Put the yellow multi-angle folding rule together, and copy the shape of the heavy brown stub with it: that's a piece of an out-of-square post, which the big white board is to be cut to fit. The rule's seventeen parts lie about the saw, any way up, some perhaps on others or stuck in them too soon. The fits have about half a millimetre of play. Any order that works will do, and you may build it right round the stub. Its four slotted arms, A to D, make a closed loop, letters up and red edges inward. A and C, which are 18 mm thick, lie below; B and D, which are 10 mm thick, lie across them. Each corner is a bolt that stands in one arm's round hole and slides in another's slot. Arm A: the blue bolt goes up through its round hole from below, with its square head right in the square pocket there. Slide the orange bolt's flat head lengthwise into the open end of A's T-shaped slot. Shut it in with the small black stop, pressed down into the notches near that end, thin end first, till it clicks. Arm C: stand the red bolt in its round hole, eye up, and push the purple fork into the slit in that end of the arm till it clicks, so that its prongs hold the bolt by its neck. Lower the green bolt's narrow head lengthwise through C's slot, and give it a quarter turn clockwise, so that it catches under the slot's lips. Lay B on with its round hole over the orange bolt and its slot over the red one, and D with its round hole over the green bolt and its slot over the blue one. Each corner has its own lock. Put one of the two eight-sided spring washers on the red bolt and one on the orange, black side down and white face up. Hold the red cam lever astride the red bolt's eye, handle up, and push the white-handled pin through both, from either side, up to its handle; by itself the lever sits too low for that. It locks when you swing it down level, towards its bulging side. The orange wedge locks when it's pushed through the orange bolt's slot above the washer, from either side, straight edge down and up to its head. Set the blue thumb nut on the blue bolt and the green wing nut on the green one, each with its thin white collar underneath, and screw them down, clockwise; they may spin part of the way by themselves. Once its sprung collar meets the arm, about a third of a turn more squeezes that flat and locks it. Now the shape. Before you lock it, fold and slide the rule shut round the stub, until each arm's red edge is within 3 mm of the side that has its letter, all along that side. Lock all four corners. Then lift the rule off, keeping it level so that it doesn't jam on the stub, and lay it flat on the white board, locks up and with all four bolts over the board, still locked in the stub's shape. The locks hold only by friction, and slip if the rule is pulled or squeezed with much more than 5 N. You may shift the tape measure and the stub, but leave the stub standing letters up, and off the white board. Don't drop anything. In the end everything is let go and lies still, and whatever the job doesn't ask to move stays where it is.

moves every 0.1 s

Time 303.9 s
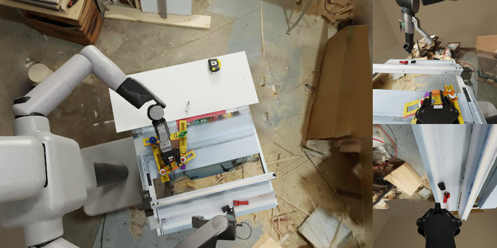C579 R549769200533594500500500600000e461686163 L486771252526550417405500470026e407715355

L491501497
L491501498
L493501499
L494501499
L493501498
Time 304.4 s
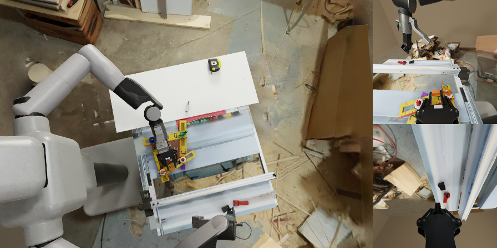C579 R549769200533594500500500600000e461686163 L483771251526549417405500470026e406715356

L494501499
L496501499
L497502499
L497502499
L497501499
L497501499
L498501499
L498501499
L498502499
L498502499
L498501499
L498501499
L498501499
L498501499
L498502500
L498501500
L498501500
L498501500
L498501500
L498501499
L497502499
L497502500
L497502500
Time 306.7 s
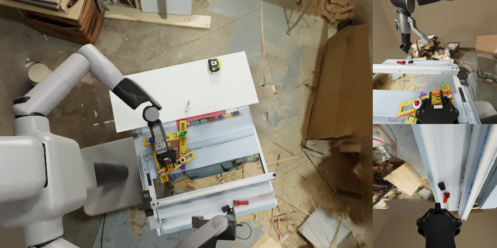C579 R549769200533594500500500600000e461686163 L482771250526550417405500470026e405715357

L498502500
L499502500
L499502500
L499502500
L499502500
L499502500
L499502500
L499502500
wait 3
L499502500
L499502500501500500514
L499502500501500500509
L499501500500500500506
L502496500
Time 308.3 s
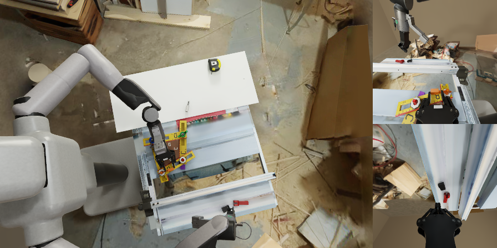C579 R549769200533594500500500600000e461686163 L480772250526551418405500470034e405716357

L503496500
L503496500
L503496500
L503496500
L503496500
L503497501
L502498501
L501499501
L501499501
hold
L502499500
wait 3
L500495503
